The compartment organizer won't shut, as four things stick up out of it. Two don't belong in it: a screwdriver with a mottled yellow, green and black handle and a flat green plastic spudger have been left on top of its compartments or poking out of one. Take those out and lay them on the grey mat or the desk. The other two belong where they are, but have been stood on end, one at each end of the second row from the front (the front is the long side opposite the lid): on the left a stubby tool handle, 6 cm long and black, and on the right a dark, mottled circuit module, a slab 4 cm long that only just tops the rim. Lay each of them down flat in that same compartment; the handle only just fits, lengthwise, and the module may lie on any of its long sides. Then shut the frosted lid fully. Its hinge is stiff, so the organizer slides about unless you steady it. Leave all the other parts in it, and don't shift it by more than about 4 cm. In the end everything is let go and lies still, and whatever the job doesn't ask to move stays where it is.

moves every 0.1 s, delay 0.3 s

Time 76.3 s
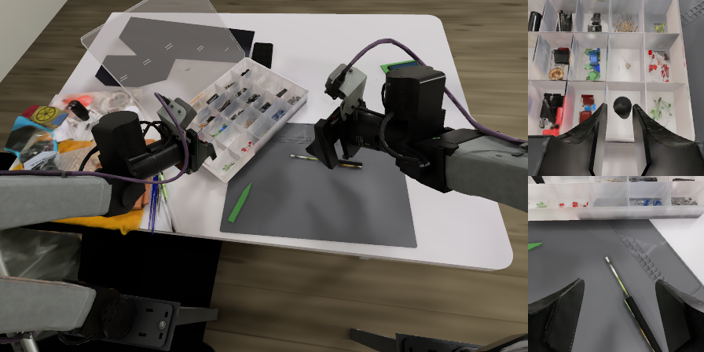C562 R523614334433546558566502575075 L461624338560539570577499436023

L501501499499501500494
L500501499500500500494
L500494500500500500494
L500488501500500500504
L500489500
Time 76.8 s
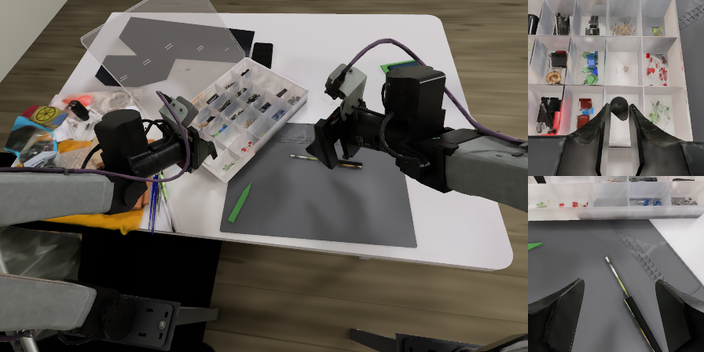C562 R523614334433546558566502575075 L462624339560539570576498435019

L499492497
L499496495
L499498495
L499498495
L499497495
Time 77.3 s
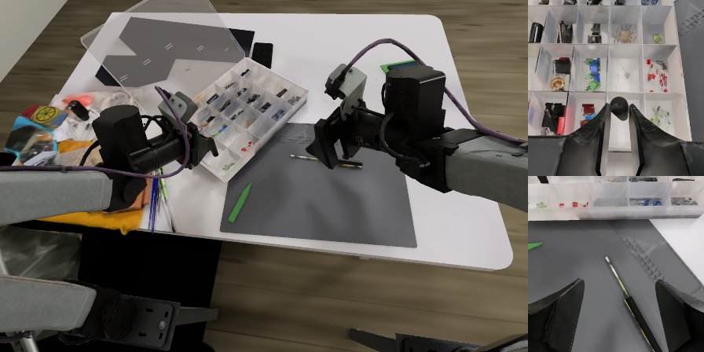C562 R523614334433546558566502575075 L462622340560538570576499435019

L499497496
L499499497
L499502498
L499502498
hold
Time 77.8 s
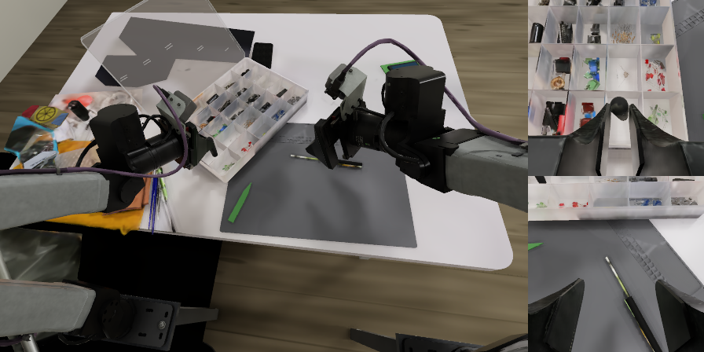C562 R523614334433546558566502575075 L462621339560538570576499435019

hold
hold
hold
L498502499497499502500
L496505498495498505500
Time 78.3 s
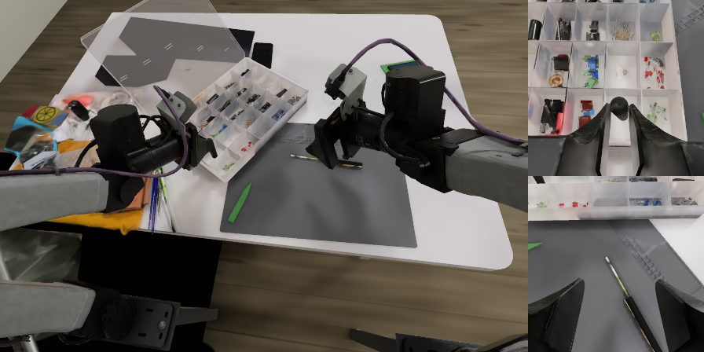C562 R523614334433546558566502575075 L462621339560539570576498435019

L496510497491498508500
L496514499488498511500
L495514500486498514500
L493515500485498516500
L492517498483498518500
L491520496481498520500
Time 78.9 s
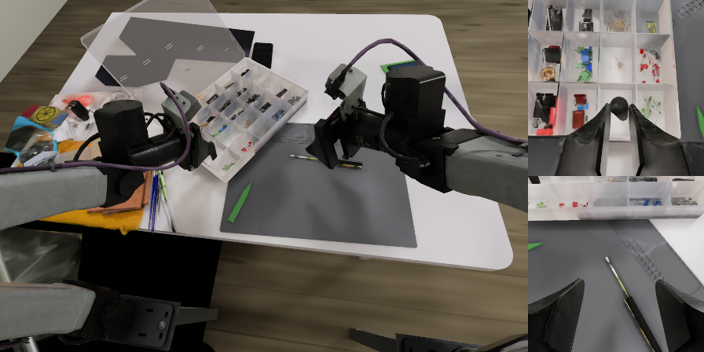C562 R523614334433546558566502575075 L463622338559549565576495435019

L490524494479498521500
L488527492478498523500
L487527491477498523500
L487526491476499524500
L487524491476499524500
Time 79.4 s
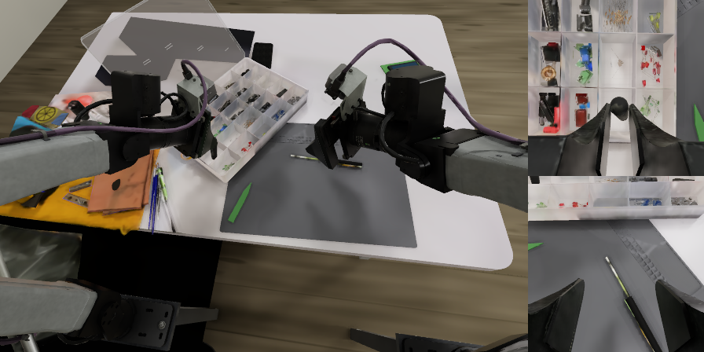C562 R523614334433546558566502575075 L465621340550567555576496435019

L487524489475500525500
L486523487475500525500
L486523487475500525500
L486520488476501524500
L487517490478501524500
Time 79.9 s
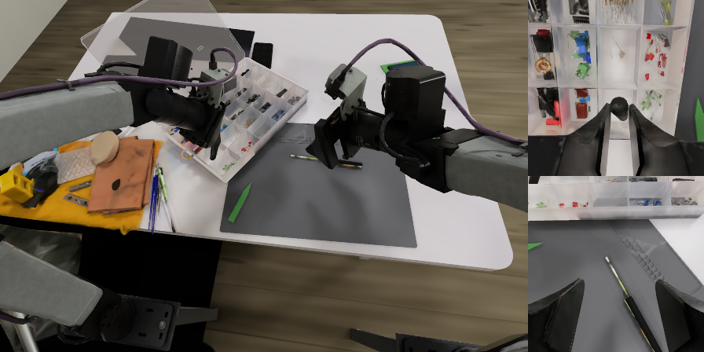C562 R523614334433546558566502575075 L467623342534586538577497436019

L488513492481501521500
L490510493484501518500
L489509491487501514500
L489509491490500511500
L488512489491500510500
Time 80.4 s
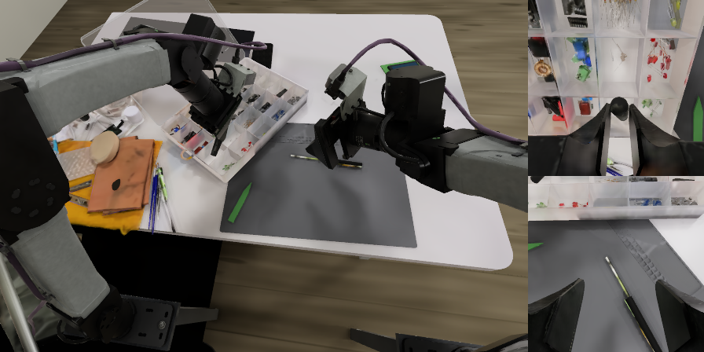C562 R523614334433546558566502575075 L469623345520595523576500435019

L488515490492500509500
L489517492493500509500
L489517492493500508500
L489517493493500508500
L489517493494500508500
